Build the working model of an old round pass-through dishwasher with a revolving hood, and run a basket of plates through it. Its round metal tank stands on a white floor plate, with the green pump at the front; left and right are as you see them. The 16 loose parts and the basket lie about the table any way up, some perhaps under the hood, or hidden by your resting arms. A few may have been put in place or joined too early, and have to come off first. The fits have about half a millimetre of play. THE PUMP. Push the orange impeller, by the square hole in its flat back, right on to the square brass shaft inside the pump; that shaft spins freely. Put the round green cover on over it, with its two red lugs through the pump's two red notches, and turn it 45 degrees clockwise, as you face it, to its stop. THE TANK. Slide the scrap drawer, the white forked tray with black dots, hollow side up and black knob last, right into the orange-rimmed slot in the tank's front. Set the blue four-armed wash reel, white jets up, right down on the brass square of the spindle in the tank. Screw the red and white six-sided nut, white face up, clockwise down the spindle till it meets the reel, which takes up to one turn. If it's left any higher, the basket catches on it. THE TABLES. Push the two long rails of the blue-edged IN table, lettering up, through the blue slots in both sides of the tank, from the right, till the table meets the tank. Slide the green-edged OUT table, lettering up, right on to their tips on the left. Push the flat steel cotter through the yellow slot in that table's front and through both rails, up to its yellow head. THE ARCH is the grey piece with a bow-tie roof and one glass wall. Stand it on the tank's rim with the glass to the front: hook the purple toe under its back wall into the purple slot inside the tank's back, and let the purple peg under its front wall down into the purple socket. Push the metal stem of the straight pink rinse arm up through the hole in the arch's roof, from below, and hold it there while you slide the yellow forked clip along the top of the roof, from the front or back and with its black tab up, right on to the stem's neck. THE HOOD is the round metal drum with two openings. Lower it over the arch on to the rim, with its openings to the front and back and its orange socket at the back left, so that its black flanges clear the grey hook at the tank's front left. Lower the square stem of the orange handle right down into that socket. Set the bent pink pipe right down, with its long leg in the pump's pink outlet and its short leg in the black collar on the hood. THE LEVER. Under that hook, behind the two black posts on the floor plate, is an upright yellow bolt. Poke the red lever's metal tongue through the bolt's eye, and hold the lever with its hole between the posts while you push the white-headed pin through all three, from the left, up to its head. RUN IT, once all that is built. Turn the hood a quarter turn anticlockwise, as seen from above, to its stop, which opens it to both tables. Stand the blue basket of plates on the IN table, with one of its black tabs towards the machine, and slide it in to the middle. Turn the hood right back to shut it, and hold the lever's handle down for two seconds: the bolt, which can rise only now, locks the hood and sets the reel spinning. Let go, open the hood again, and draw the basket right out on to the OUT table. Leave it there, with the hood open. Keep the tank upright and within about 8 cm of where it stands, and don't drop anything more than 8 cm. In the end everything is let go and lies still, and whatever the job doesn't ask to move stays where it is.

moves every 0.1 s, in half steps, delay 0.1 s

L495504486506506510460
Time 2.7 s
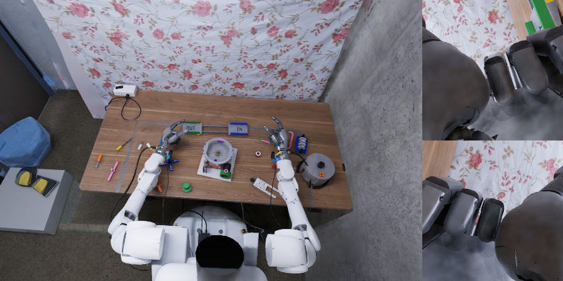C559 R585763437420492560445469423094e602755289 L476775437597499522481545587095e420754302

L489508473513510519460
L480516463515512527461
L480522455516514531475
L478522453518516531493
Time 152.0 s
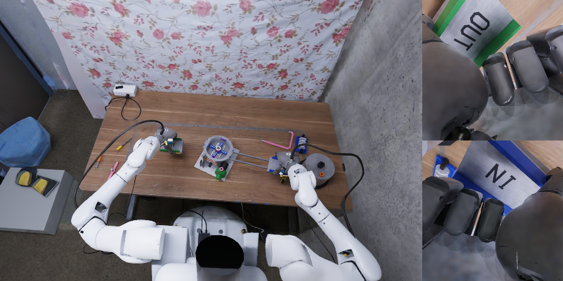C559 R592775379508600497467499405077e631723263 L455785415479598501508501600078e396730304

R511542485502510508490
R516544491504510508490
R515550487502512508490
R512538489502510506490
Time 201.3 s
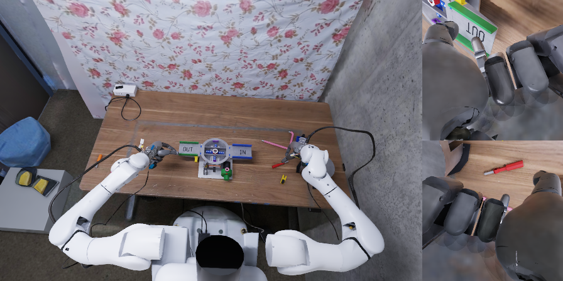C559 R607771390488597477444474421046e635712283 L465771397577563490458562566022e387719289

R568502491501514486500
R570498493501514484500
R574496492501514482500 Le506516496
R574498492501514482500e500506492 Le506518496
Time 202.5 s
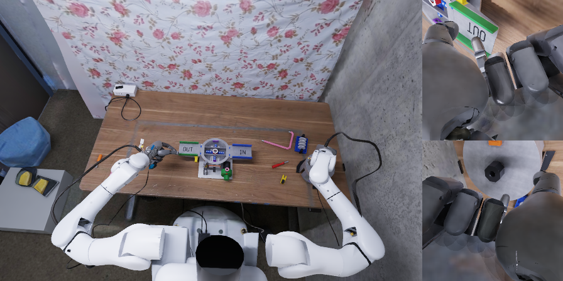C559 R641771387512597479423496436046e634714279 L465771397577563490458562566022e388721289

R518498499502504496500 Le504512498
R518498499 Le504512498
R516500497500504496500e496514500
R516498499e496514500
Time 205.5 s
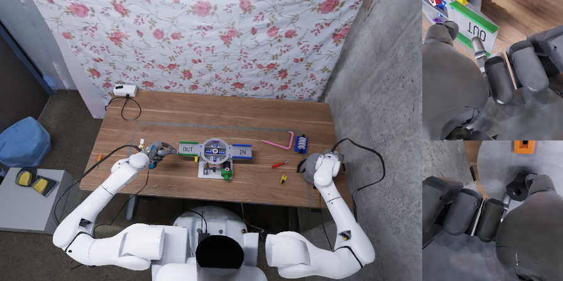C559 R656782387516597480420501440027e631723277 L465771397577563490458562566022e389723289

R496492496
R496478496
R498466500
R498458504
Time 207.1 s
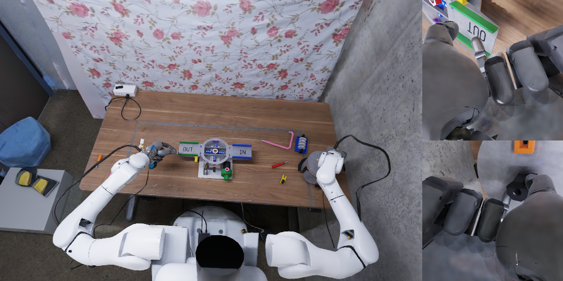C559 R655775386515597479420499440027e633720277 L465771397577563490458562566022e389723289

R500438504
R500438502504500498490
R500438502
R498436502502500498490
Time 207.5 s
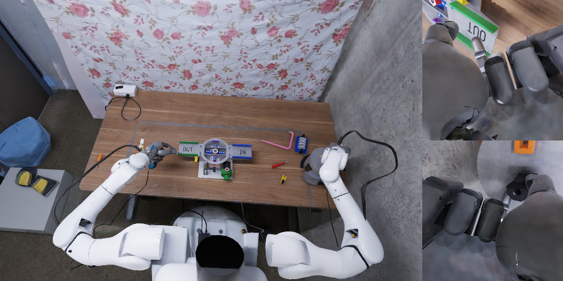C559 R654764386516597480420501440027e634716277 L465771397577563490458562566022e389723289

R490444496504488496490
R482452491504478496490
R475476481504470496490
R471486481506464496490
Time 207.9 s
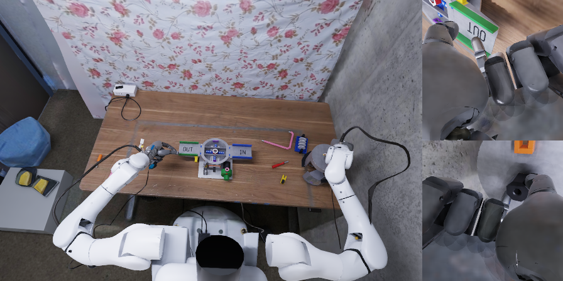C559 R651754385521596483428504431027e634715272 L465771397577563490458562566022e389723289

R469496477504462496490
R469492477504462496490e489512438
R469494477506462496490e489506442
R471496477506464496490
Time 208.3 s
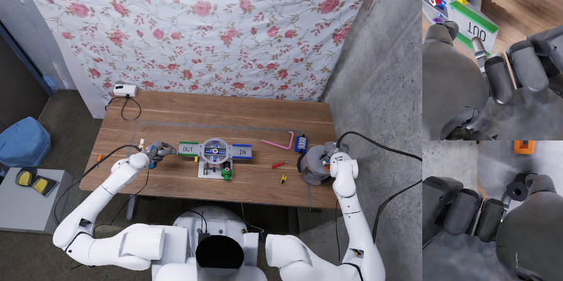C559 R645753382526596492447507415027e632720262 L465771397577563490458562566022e389723289

R467500476504464498490
R463498480504462496490
R461502480504462496490
R459506482504464496490
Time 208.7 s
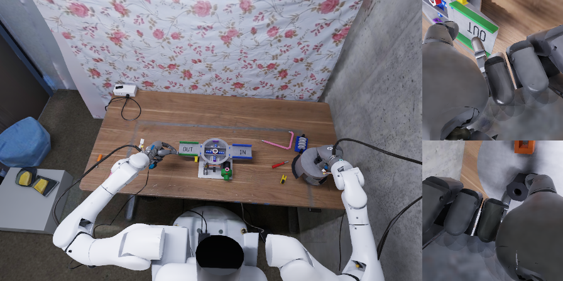C559 R635753377530595504477512403027e629721252 L465771397577563490458562566022e389723289

R455510482504464496490
R449512482506462496490
R445516483506462498490
R443518485504464496490
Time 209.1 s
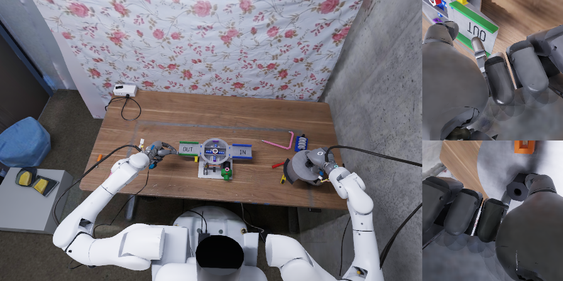C559 R624754374530594517505516401027e628722248 L465771397577563490458562566022e389723289

R441518485504464496490
R439520485504462496490
R439520487504462496490
R437520487502462498490
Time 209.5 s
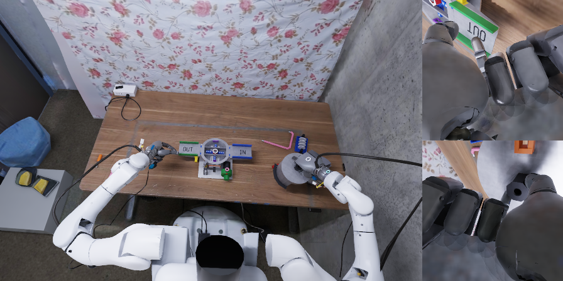C559 R612758371527592528533519407027e628721247 L465771397577563490458562566022e389723289

R437518489500462498490
R439518491500462496490
R439518491498462496490
R437520491494462496490
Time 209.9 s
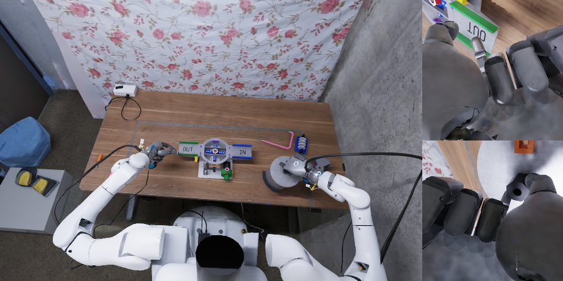C559 R599761368521591535558518420027e630719253 L465771397577563490458562566022e389723289

R442522493492462496490
R444524493490462496490
R444524493488464497490
R444524493486464497490
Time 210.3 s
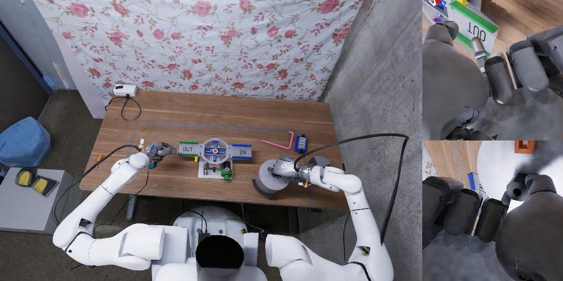C559 R586766366513593535578511439027e634711265 L465771397577563490458562566022e389723289

R444526493486464495490
R448526492488464495490e504444588
R458536492490470494490e500492576
R466540496490476496490
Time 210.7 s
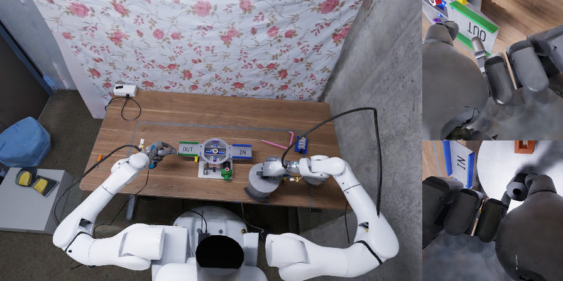C559 R575770365509595529591504460027e636701280 L465771397577563490458562566022e389723289

R466534498492480498490
R476530499496488500490e490560533
R488526503e490544510
R500520504
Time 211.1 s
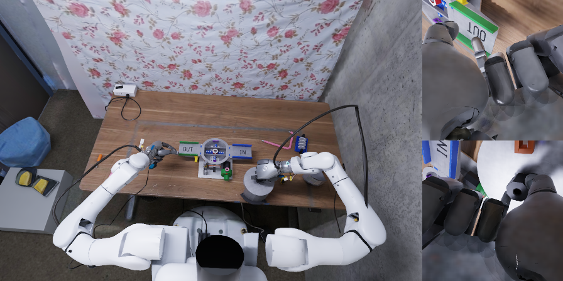C559 R571777364507596526595501470027e635708289 L465771397577563490458562566022e389723289

R498516500
R496514498
R496514500
R498514500
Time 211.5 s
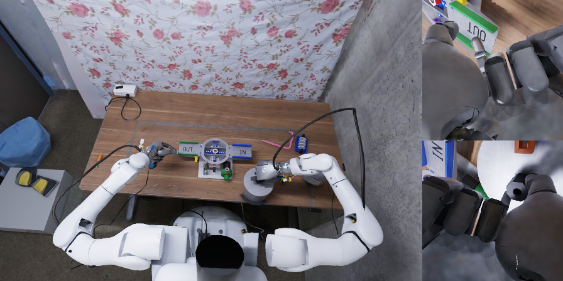C559 R571780364507596526595501470027e635710289 L465771397577563490458562566022e389723289

R498514500
R498512500
R498506502
R500506500
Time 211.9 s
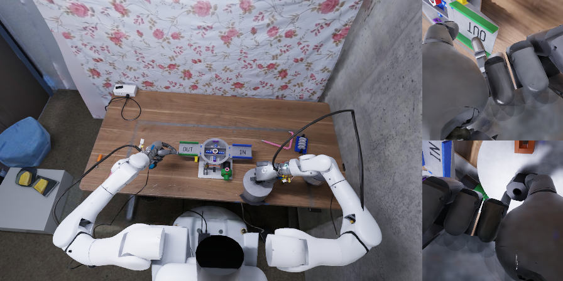C559 R570782364507596527595502470027e634712289 L465771397577563490458562566022e389723289

R500506500
R500506500
R500506500
R500506500
R500506500
R502504498
R502504498
R502504498
R502504498
R502504498
R502504498
R502504498498500500522
R502504498498500500522
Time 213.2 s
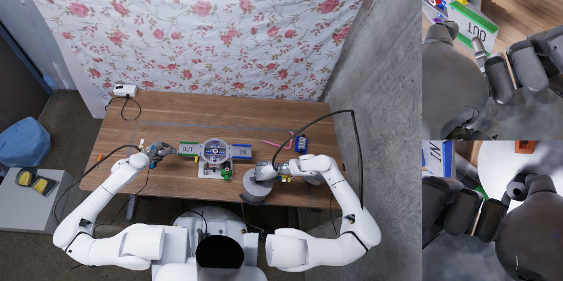C559 R570783365506596527595502470027e634712289 L465771397577563490458562566022e389723289

R502504498500500498514
R498496500
hold
hold
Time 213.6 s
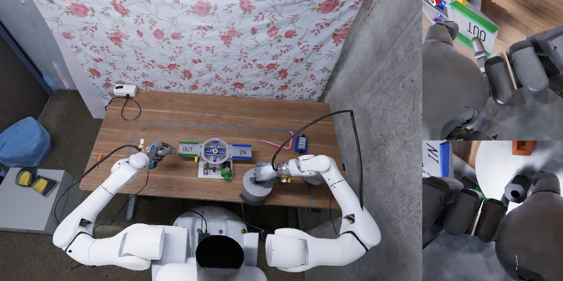C559 R571784364507596526595501470043e634712288 L465771397577563490458562566022e389723289

hold
R493480484
R489464471
R516462495510508500511
R543466522518518499511e501508440
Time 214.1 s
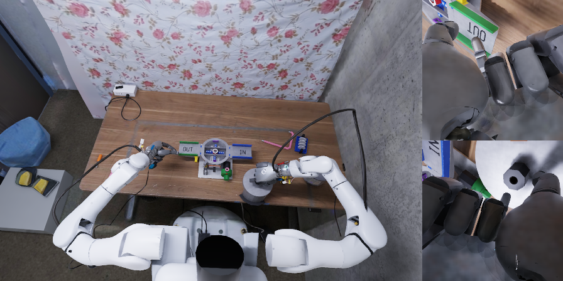C559 R570779362507596527595502468046e635708285 L465771397577563490458562566022e389723289

R556474533520522499505e493552444
R558478539518520501500
R560480543518518499500
R564484533520512499500
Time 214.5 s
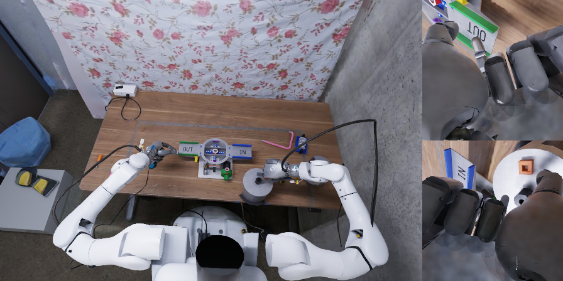C559 R579775367512592537590505458053e635712276 L465771397577563490458562566022e389723289

R567488521520506497500
R567488519518504497500
R541488514512502499500e505484480
R542492506512496499500e507474476
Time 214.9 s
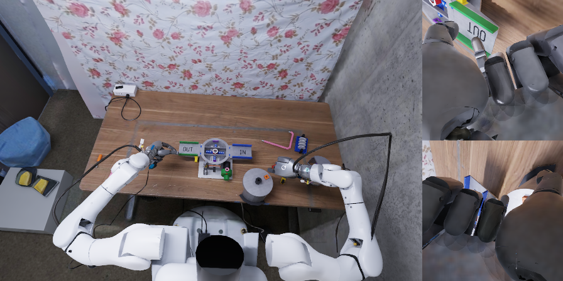C559 R594773373517585549588509454053e633719269 L465771397577563490458562566022e389723289

R562500499514492493500
R572500499516492493500
R542494500512496499500
R544496500510496500500
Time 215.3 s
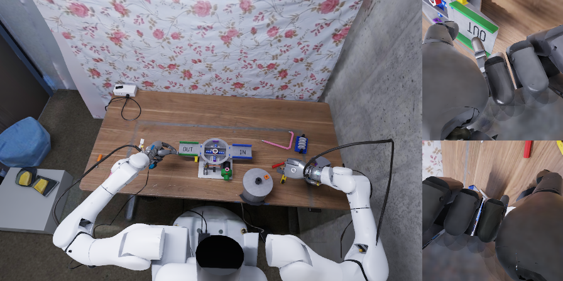C559 R605773374517579558591510460053e633716264 L465771397577563490458562566022e389723289

R562498501516492495500e503484480
R574500502518492493500
R546502498510494496500
R546502498508496496500
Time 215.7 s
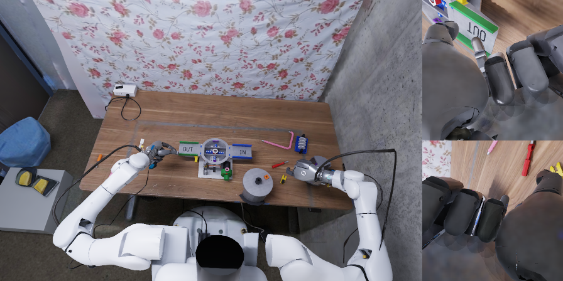C559 R617773374517572567593510466053e633715260 L465771397577563490458562566022e389723289

R560500499514494493500
R576502498516496493500
R546502496510498498500e504476490
R546506490508504496500e503476482
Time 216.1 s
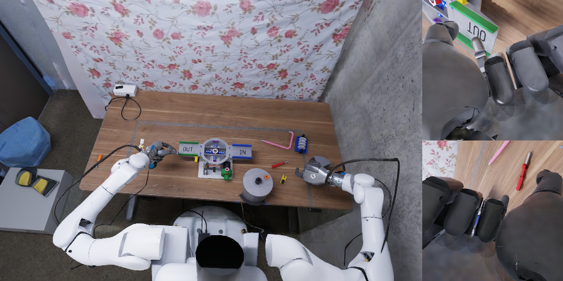C559 R628773374516565574595509471053e633714258 L465771397577563490458562566022e389723289

R561512483510506490500
R575518478512510489500
R543508488508506496500
R541510484506510494500e499482476
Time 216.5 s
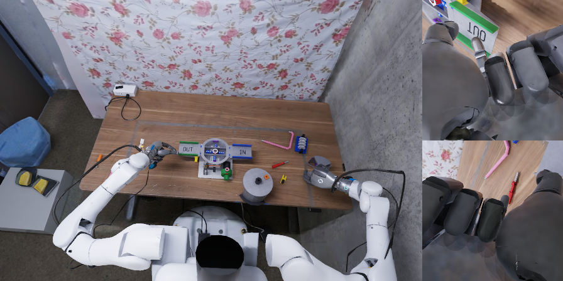C559 R639775372523559578594506467053e633713253 L465771397577563490458562566022e389723289

R551512482508514492500e496480466
R553520471506514490500
R543514476506512494500
R521506489504506496500
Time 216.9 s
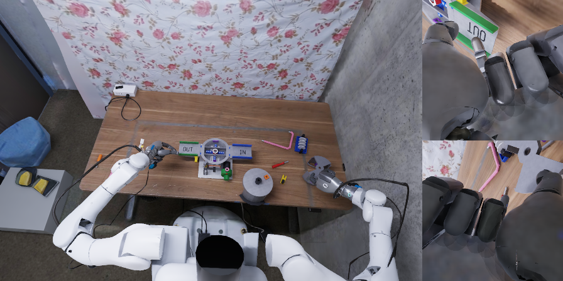C559 R649778368533553578591502459053e632711248 L465771397577563490458562566022e389723289

R520504493502506496500e502482492
R520504493504506496500e504478490
R521508487502506496500
R518508489
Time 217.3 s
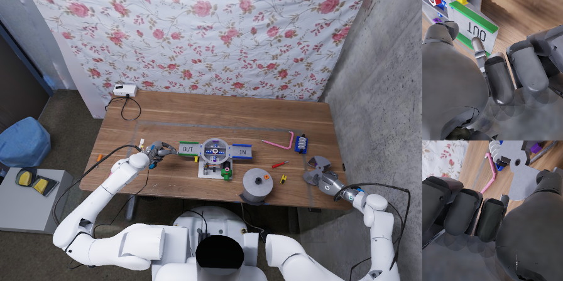C559 R653779366539550578590500455053e631709245 L465771397577563490458562566022e389723289

R516502493502504498500
R516502493
R514504493502504498500e502486494
R514504493502506498500e502482494
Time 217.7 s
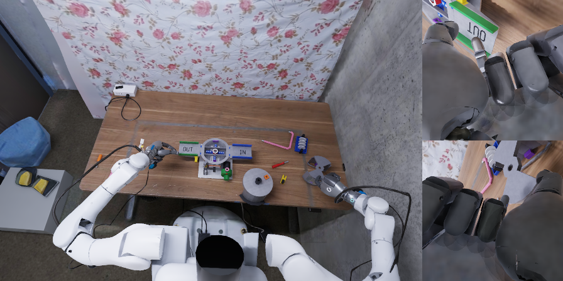C559 R656780365541549577588499453053e631709244 L465771397577563490458562566022e389723289

R508504494
hold
hold
hold
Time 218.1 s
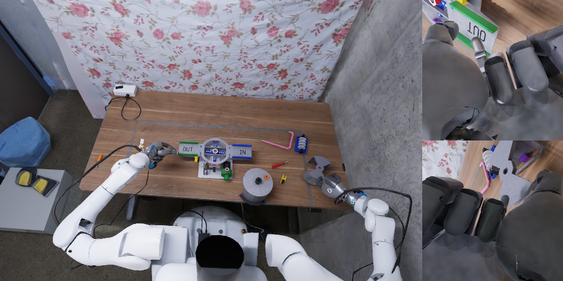C559 R657781364543548576587499451053e631707244 L465771397577563490458562566022e389723289

hold
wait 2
R497508520
R492518538
R490522551
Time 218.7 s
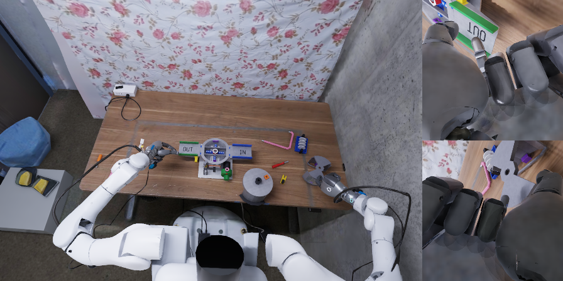C559 R657781367543548576587499451053e632707246 L465771397577563490458562566022e389723289

R490524551502500500500
R490524553
R490528551
R498524542
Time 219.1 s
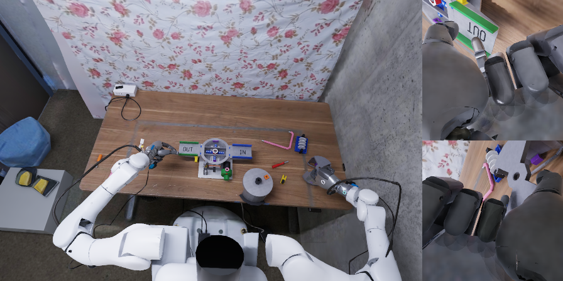C559 R654785378543547577587499451053e634709255 L465771397577563490458562566022e389723289

R508522532
R513520523
R513516519
R508510510e497520514
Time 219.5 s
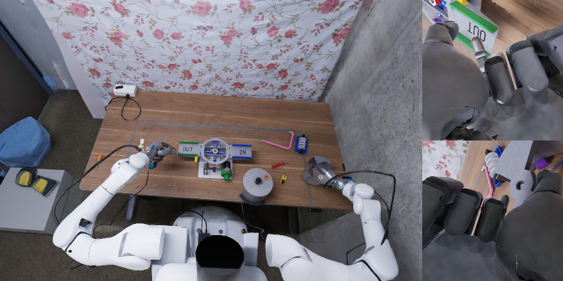C559 R655789384543547577587499452053e635709263 L465771397577563490458562566023e389723289

R504506504e496518502
R500500502500500502460
R500498502500498502460
R502500500500500500466
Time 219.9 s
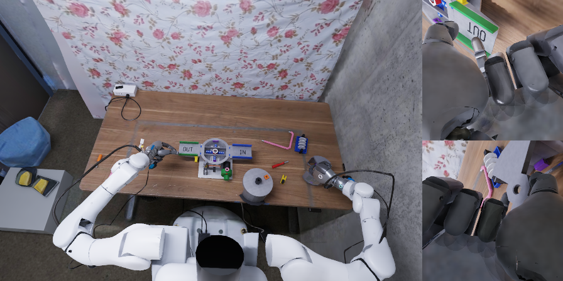C559 R656790385542547577588499452037e635711264 L465771397577563490458562566023e389723289

R502500500500500500466
R502500500500500500466
R502482500
R502462500
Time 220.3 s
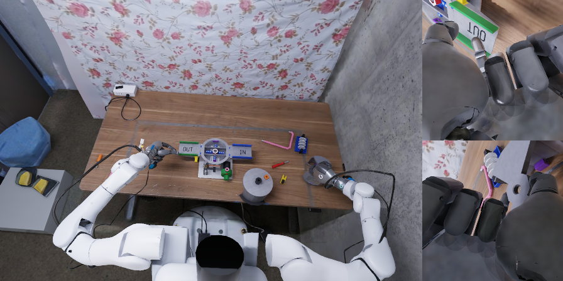C559 R656789385542548577588500452037e635711264 L465771397577563490458562566023e389723289

R502442502
R502436502
R502458502e497504486
R502482502e498510492
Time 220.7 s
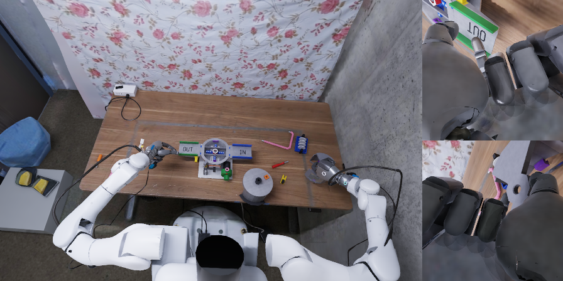C559 R656781385542548577588499452037e635708262 L465771397577563490458562566023e389723289

R500496502
R500496502
hold
hold
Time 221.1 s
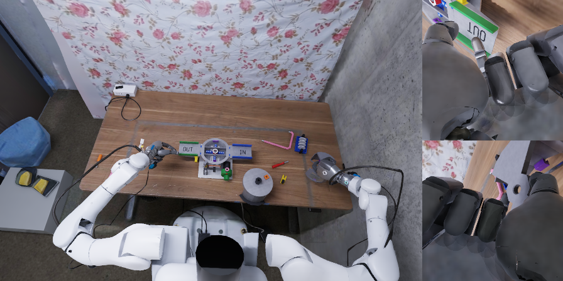C559 R656779385542547577588499452037e635709261 L465771397577563490458562566023e389723289

R472490505500498500490 L514496509504508498500
R444480509500494502490 L527492517506518494500
R454484508500494502490 L519494513504514496500
R458484506500494500490 L515496515504512498500
R444482507500494500490 L525494517506518496500
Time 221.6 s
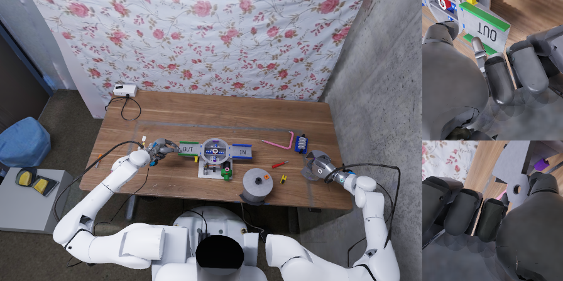C559 R648776387540548578589500455037e635709260 L469769400578561485466561572023e389722292

R428474511500492502490 L529492521506520494500
R456484506 L517498513504512496500
R458484506500494502490e498512498 L517496515504512498500
R444482509500494502490e498512500 L525494517506518496500
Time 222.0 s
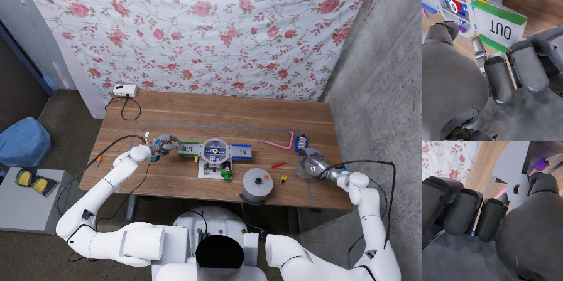C559 R637773388536549580591500459037e635708259 L474768402578559478477559577023e390722296

R427472516502492502490 L531488523508520494500e518522531
R454482510502494500490 L519496515504512496500
R456484510500494500490 L521494515504512494500
R444482511500494500490 L525492519506518494500
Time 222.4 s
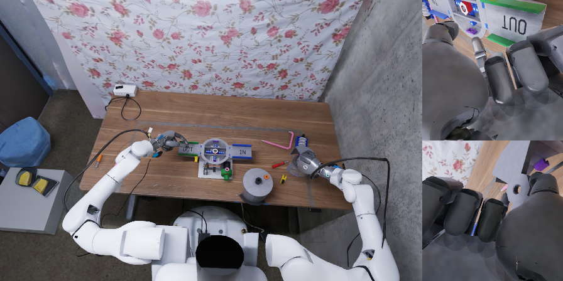C559 R626769389532549581593501462037e634709259 L479766405576558471488556582023e392725301

R427476514502492502490e500508510 L531490523506520494500
R454484510e498514506 L519494517504512496500
R452488510500496500490 L519494517506512496500
R441488513 L525494519506518496500
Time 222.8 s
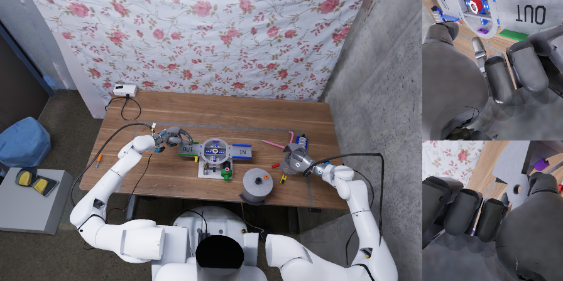C559 R616766392529549582594502466037e635710261 L484765409575556464500553585023e396728307

R425486514500494500490 L533490520506520494500
R454492508 L519492517504512496500
R454494508e499516514 L515496513504508496500
R441490513500498500490e499518522 L517496513504512496500
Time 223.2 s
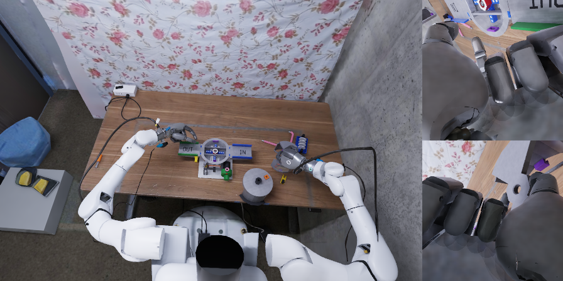C559 R605765394528549583595501468037e635709264 L489763412572555458511550586023e400730314

R421484516502494502490 L523494513504514496500
R454490510 L513494513504508498500
R454492510500496500490 L504498506
R441490515500496500490e500510532
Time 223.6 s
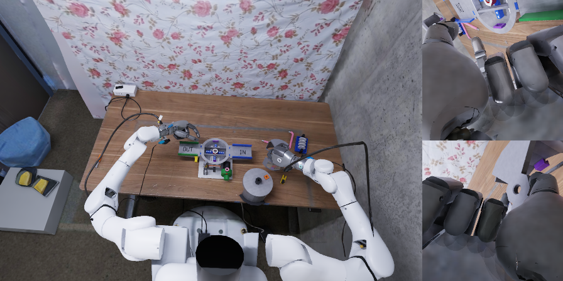C559 R593763396526549583595502469037e635711268 L492762414570555455519548586023e404731318

R425486516500494500490e498514538
R450490508
R452490510
R443492513500496500490e498512538
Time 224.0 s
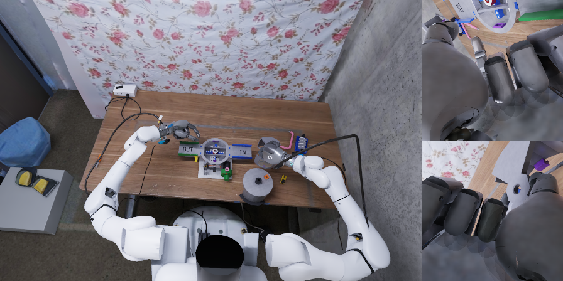C559 R582761398524550583596502471037e635712275 L492762414570555455519548586023e404731318

R427486514502494500490e494524546
R425486518502496500490
R423484516500494500490
R425488516500494500490e481540559
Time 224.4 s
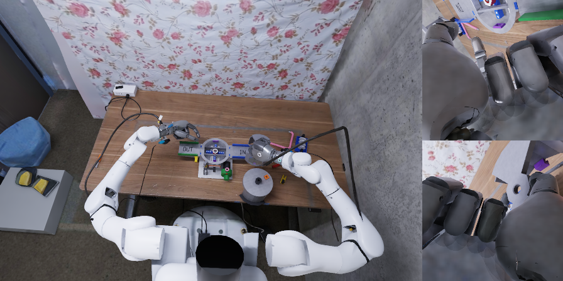C559 R569759401522550584596502473037e634715283 L492762414570555455519548586023e404731318

R425486516500494500490e473554559
R421486514500494502490
R425482518502494500490
R452490510
